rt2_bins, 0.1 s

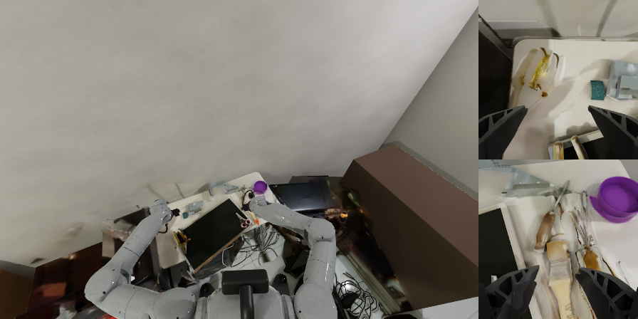R 575 -71 61, 52 12 -85, 23 -97 0, 49. L 489 414 113, 38 17 -91, 39 -92 -1, 72. Camera -69 16 1169, 69 -2 -72, -3 -100 0

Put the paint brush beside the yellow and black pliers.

0 128 129 129 128 128 129 94 136 134 129 128 125 124 18
